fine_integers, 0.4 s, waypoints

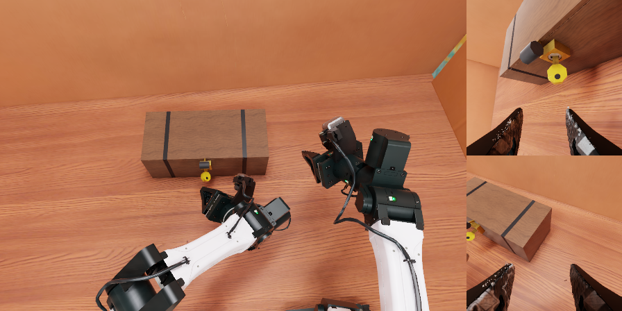R 359 -244 280, 74 36 -57, 44 -90 -1, 50. L 326 9 138, 74 50 -44, -5 -62 -78, 45. Camera 62 -36 909, 43 -3 -90, -9 -100 -1
35903,-24412,28013,-25443,-5800,-13294,5021,32584,884,13819,-21009,4996,-9116,4538

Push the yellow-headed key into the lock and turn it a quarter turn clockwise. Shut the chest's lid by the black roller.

35915,-24404,28027,-25436,-5805,-13303,4990,32322,921,13949,-20875,4963,-9231,4597
